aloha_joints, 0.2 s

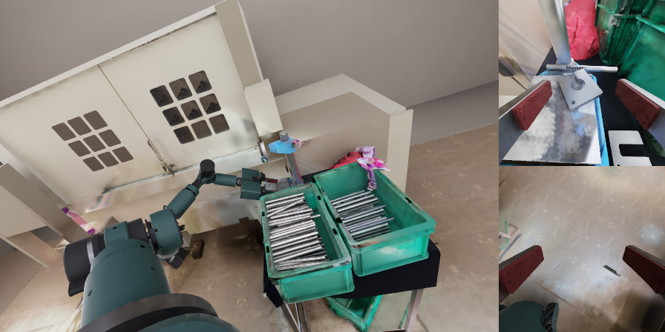R joints 118 -89 73 75 -9 -52 -158, 562 -413 -190, 50 -3 -87, -2 -100 2, 86. L joints -96 -45 58 -88 -101 64 68, 602 657 84, 73 -47 -50, -54 -84 0, 67. Base. Head 58 43. Camera 285 39 644, 32 79 -52, 78 -53 -33
[-1.668, -0.785, 1.018, -1.537, -1.755, 1.112, 1.179, 0.78, 2.056, -1.545, 1.272, 1.312, -0.161, -0.901, -2.756, 1.00, 0.000, 0.000, 0.000, 1.014, 0.759]

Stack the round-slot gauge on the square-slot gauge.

[-1.678, -0.785, 1.029, -1.524, -1.756, 1.113, 1.191, 0.79, 2.056, -1.545, 1.272, 1.312, -0.161, -0.901, -2.756, 1.00, 0.000, 0.000, 0.000, 1.014, 0.759]
